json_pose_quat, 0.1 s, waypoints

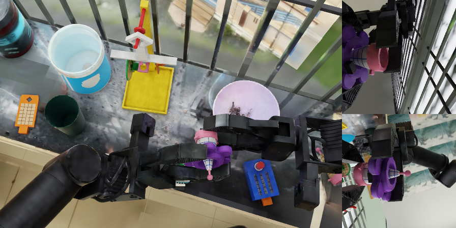R 334 -71 195, 34 94 7, 22 -15 96, 39. L 268 -76 225, -14 -82 55, 29 50 82, 86. Camera 174 34 891, 28 -6 -96, -21 -98 0
{"right": {"position": [0.334, -0.071, 0.195], "rotation": [0.031, 0.202, 0.653, 0.729], "gripper": 0.039}, "left": {"position": [0.268, -0.076, 0.225], "rotation": [0.865, 0.475, 0.009, -0.163], "gripper": 0.086}}

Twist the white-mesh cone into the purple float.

{"right": {"position": [0.319, -0.069, 0.198], "rotation": [0.031, 0.202, 0.653, 0.730], "gripper": 0.000}, "left": {"position": [0.269, -0.076, 0.226], "rotation": [0.863, 0.477, 0.008, -0.165], "gripper": 0.044}}
